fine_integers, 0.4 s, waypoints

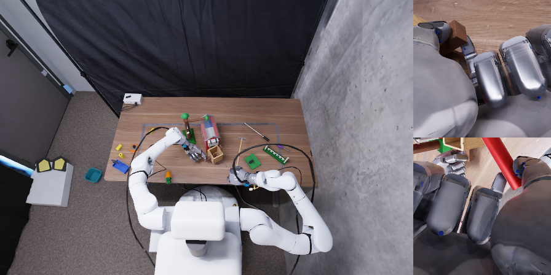R 265 -173 238, 51 -8 -85, -27 -96 -8, 13, tips -52 -151 231, -51 -173 232, -28 -145 135, -6 -146 132, 13 -153 122. L 428 -4 87, -76 -65 -7, -1 12 -99, 14, tips -65 156 214, -67 179 216, -37 152 123, -16 154 122, 3 162 113. Camera -103 -32 1455, 46 2 -89, 1 -100 -2
26544,-17347,23792,29921,-4407,8474,1324,-5240,-15134,23082,-5129,-17293,23158,-2784,-14509,13525,-635,-14635,13158,1283,-15268,12247,42845,-415,8678,-7266,-17874,15923,1356,-6548,15562,21391,-6718,17944,21632,-3660,15170,12324,-1586,15428,12152,326,16175,11344

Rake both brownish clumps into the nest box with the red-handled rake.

27712,-19239,23622,29575,-5442,8422,564,-5246,-15116,23092,-5150,-17347,23178,-2784,-14510,13524,-635,-14635,13158,1283,-15268,12247,39655,1723,11457,-7916,-17680,15980,0,-6544,15551,21396,-6694,17887,21612,-3660,15170,12324,-1589,15432,12146,325,16175,11344
